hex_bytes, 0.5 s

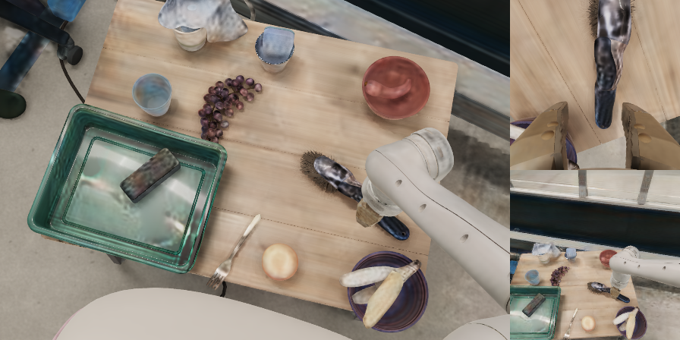R 232 1208 307, 0 100 0, 62 0 78, 62. Camera 1307, 0 95 30, 100 0 0

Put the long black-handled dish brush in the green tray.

7CC8388BB8057F8801865
